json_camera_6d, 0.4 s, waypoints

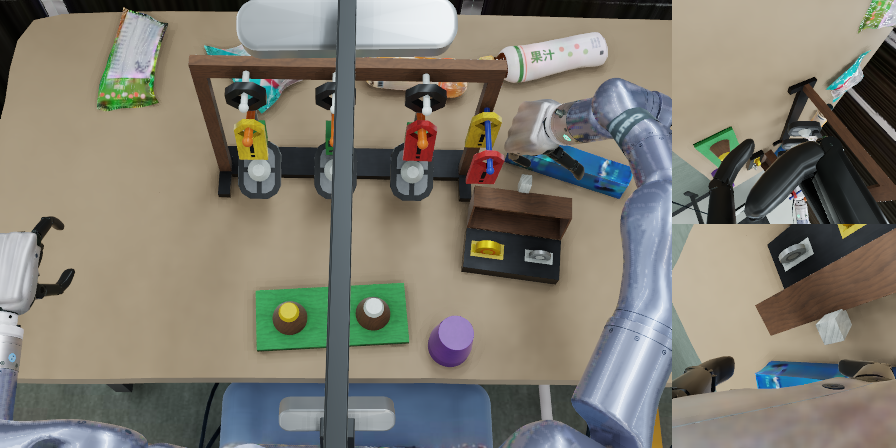R 330 -86 1270, 45 59 67, -69 -23 68, 83, tips -15 73 147, -24 141 153, -27 73 96, -43 81 86, -57 79 69. L -384 38 1174, 64 -23 74, -15 -97 -18, 56, tips 24 79 133, 44 124 147, 37 72 86, 53 78 76, 67 77 62. Camera 1278, 0 -38 -93
{"right": {"position": [0.330, -0.086, 1.270], "rotation": [-0.557, 0.772, -0.306, -0.695, -0.231, 0.681], "gripper": 0.083, "thumb": [-0.015, 0.073, 0.147], "index": [-0.024, 0.141, 0.153], "middle": [-0.027, 0.073, 0.096], "ring": [-0.043, 0.081, 0.086], "little": [-0.057, 0.079, 0.069]}, "left": {"position": [-0.384, 0.038, 1.174], "rotation": [-0.758, -0.009, 0.653, -0.146, -0.972, -0.183], "gripper": 0.056, "thumb": [0.024, 0.079, 0.133], "index": [0.044, 0.124, 0.147], "middle": [0.037, 0.072, 0.086], "ring": [0.053, 0.078, 0.076], "little": [0.067, 0.077, 0.062]}}

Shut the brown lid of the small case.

{"right": {"position": [0.334, -0.080, 1.278], "rotation": [-0.560, 0.769, -0.308, -0.692, -0.230, 0.685], "gripper": 0.088, "thumb": [-0.015, 0.074, 0.147], "index": [-0.024, 0.141, 0.153], "middle": [-0.027, 0.073, 0.096], "ring": [-0.043, 0.081, 0.086], "little": [-0.057, 0.079, 0.069]}, "left": {"position": [-0.383, 0.038, 1.174], "rotation": [-0.757, -0.008, 0.653, -0.147, -0.972, -0.183], "gripper": 0.057, "thumb": [0.024, 0.079, 0.133], "index": [0.044, 0.124, 0.147], "middle": [0.037, 0.072, 0.086], "ring": [0.053, 0.078, 0.076], "little": [0.067, 0.077, 0.062]}}
